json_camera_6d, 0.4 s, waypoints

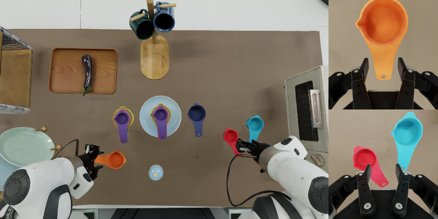R 331 131 672, 1 -13 99, 99 10 0, 54. L -268 210 697, 15 12 98, -3 99 -12, 54. Camera 753, 0 -11 -99
{"right": {"position": [0.331, 0.131, 0.672], "rotation": [0.102, -0.986, -0.132, 0.995, 0.103, 0.003], "gripper": 0.054}, "left": {"position": [-0.268, 0.210, 0.697], "rotation": [0.988, 0.012, -0.155, -0.030, 0.993, -0.117], "gripper": 0.054}}

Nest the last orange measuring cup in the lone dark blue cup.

{"right": {"position": [0.373, 0.136, 0.674], "rotation": [0.102, -0.970, -0.222, 0.994, 0.106, -0.008], "gripper": 0.054}, "left": {"position": [-0.269, 0.210, 0.694], "rotation": [0.988, 0.011, -0.151, -0.028, 0.993, -0.113], "gripper": 0.053}}
